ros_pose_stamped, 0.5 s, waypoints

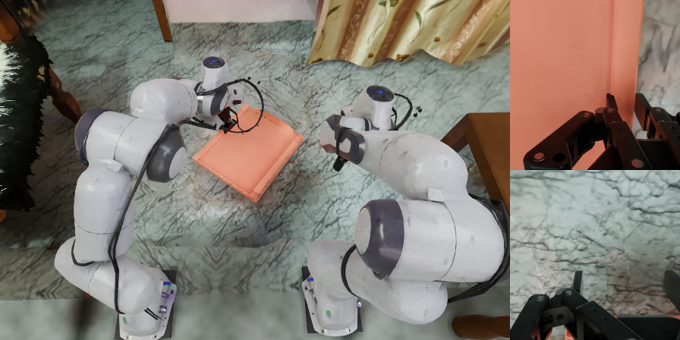R 380 -361 175, -1 0 -100, -80 61 1, 80. L 587 60 78, -3 -1 -100, 61 79 -3, 25. Camera -129 -30 1114, 46 -3 -89, -3 -100 2
right_pose: {position: {x: 0.3799, y: -0.3610, z: 0.1754}, orientation: {x: 0.444, y: -0.896, z: -0.003, w: 0.002}}
right_gripper: {position: 0.0804}
left_pose: {position: {x: 0.5875, y: 0.0596, z: 0.0777}, orientation: {x: -0.325, y: -0.946, z: 0.011, w: 0.013}}
left_gripper: {position: 0.0249}

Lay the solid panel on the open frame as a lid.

right_pose: {position: {x: 0.3799, y: -0.3610, z: 0.1754}, orientation: {x: 0.444, y: -0.896, z: -0.003, w: 0.005}}
right_gripper: {position: 0.0798}
left_pose: {position: {x: 0.6004, y: 0.0523, z: 0.0775}, orientation: {x: -0.321, y: -0.947, z: 0.002, w: 0.000}}
left_gripper: {position: 0.0000}
